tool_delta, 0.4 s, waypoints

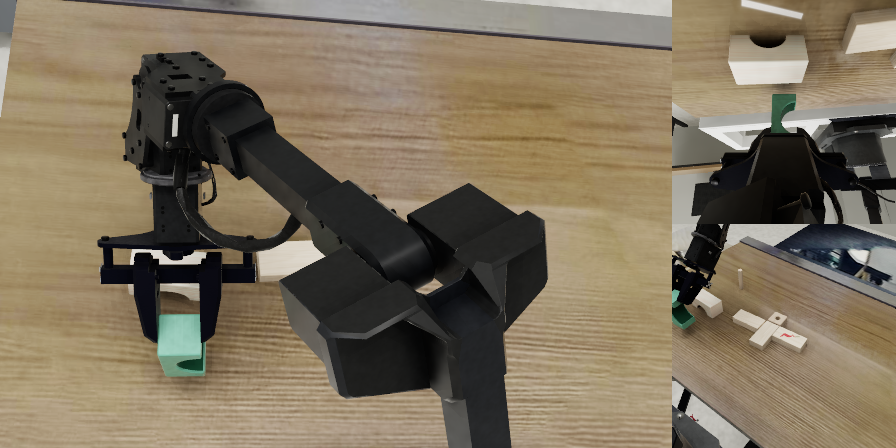R -6 636 217, 8 65 -76, 100 -9 3, 28. Camera 710, 14 90 42, 99 -15 0

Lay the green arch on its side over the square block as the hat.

R507530459489533563489
